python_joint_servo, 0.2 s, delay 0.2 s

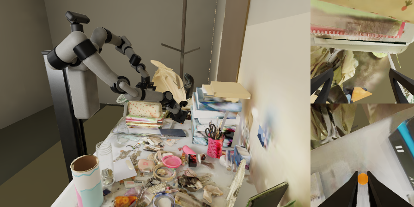R joints -28 -17 -31 -46 -19 34 -34, 558 129 16, 28 49 -82, 89 -46 3, 14. L joints -55 72 -74 -140 -6 58 -58, 314 179 172, 1 0 -100, -100 0 -1, 89. Camera 485 -963 539, -9 94 -34, 100 10 0
right.servo_j([-0.483, -0.290, -0.546, -0.809, -0.329, 0.590, -0.591])
right.gripper.move(0.014)
left.servo_j([-0.953, 1.263, -1.283, -2.450, -0.105, 1.009, -1.006])
left.gripper.move(0.089)

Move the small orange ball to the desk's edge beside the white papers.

right.servo_j([-0.497, -0.341, -0.515, -0.769, -0.342, 0.656, -0.574])
right.gripper.move(0.009)
